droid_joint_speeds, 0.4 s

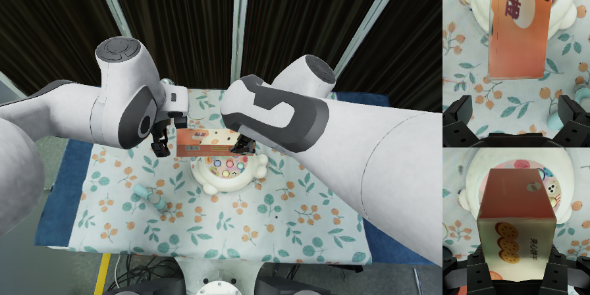R joints 17 -1 0 -141 41 142 30, 457 -54 175, 1 43 -90, -100 0 -1, 43. L joints -14 -6 -1 -141 -1 136 28, 457 134 194, 1 -2 -100, -100 -7 -1, 85. Camera 146 -23 824, 41 1 -91, 0 -100 -1

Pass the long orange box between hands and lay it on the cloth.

[-0.15, -0.08, -0.14, -0.06, -0.11, -0.13, -0.17, 0.96, 0.11, 0.19, 0.15, 0.13, -0.19, 0.08, 0.30, 0.01]
